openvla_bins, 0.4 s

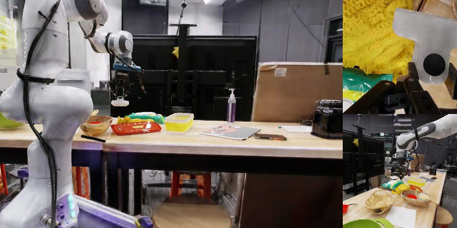R -276 -82 1157, -10 99 7, -92 -6 -39, 33. Camera 229, 2 -99 -14

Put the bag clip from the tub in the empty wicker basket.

83 124 138 128 156 132 0
